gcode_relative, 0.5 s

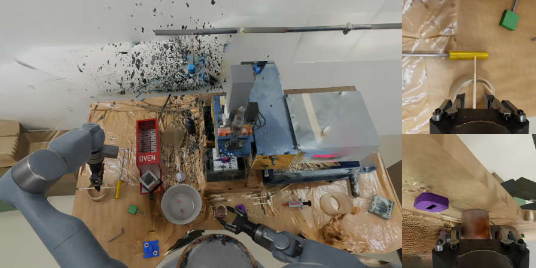R 287 -77 29, 54 70 -47, -79 62 0, 52. L 417 436 55, -32 16 -93, -94 0 33, 34. Camera 48 24 1187, 47 -3 -88, -5 -100 1

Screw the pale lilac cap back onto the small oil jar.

T1 G91 G1 X0.0 Y0.0 Z0.0 A0.0 B0.0 C0.0 S10.3
T2 G91 G1 X10.3 Y-5.1 Z58.9 A0.0 B-0.2 C0.0 S34.5
